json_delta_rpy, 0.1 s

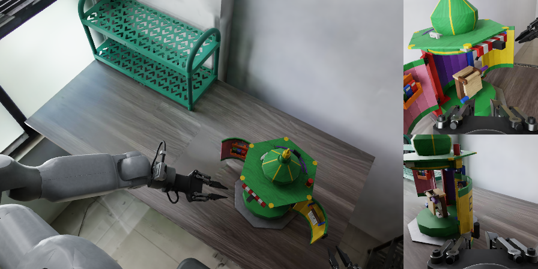R 426 -152 123, 68 65 -34, 69 -73 0, 25. L 401 190 138, 46 -79 -41, -88 -46 -11, 27. Camera 62 53 1073, 43 28 -86, 54 -84 0

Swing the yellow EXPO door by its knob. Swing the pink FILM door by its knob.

{"right": {"grip": 0.29}, "left": {"position": {"x": 8.2, "y": 13.6, "z": -0.6}, "rotation": {"roll": 0.2, "pitch": 1.0, "yaw": -0.3}}}
